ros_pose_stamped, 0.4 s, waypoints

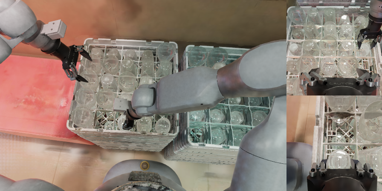R 318 110 759, -1 33 -94, 100 3 0, 57. L 458 243 952, 1 -41 -91, -100 -2 0, 94. Camera 124 6 1590, 36 3 -93, 8 -100 0
right_pose: {position: {x: 0.3175, y: 0.1095, z: 0.7588}, orientation: {x: -0.687, y: -0.707, z: -0.116, w: 0.121}}
right_gripper: {position: 0.0568}
left_pose: {position: {x: 0.4579, y: 0.2425, z: 0.9523}, orientation: {x: 0.698, y: -0.684, z: 0.152, w: 0.147}}
left_gripper: {position: 0.0939}

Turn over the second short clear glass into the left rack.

right_pose: {position: {x: 0.3172, y: 0.1102, z: 0.7581}, orientation: {x: -0.686, y: -0.708, z: -0.116, w: 0.121}}
right_gripper: {position: 0.0213}
left_pose: {position: {x: 0.4579, y: 0.2424, z: 0.9524}, orientation: {x: 0.698, y: -0.684, z: 0.152, w: 0.147}}
left_gripper: {position: 0.0955}
